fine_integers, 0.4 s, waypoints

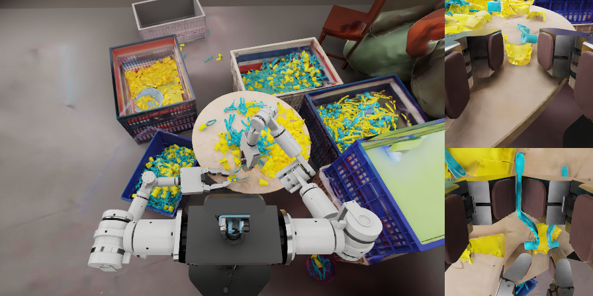R 449 -91 51, -3 6 -100, -97 -25 1, 13. L 382 4 19, 12 -98 -17, -99 -12 -1, 46. Camera -102 27 1354, 46 1 -89, 0 -100 -1
44903,-9063,5090,-24581,19058,909,1328,38213,362,1918,14221,-12808,12122,4584

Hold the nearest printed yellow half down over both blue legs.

43065,-8790,4398,-22833,20533,1289,1240,38260,191,1917,14263,-12759,12106,3387
